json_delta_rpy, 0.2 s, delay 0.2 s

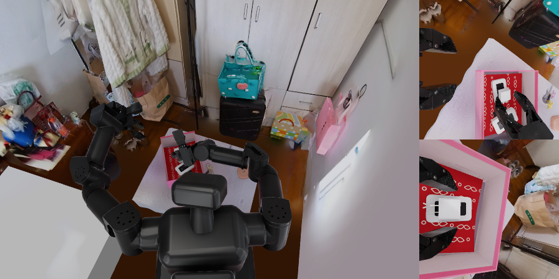R 528 121 60, 56 21 -80, 36 -93 1, 40. L 587 316 170, 8 -42 -90, -98 -19 0, 25. Camera -184 -10 1304, 53 -2 -84, -3 -100 1

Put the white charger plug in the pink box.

{"right": {"position": {"x": -0.1, "y": 0.1, "z": -0.6}, "grip": 0.00}, "left": {"grip": 0.32}}
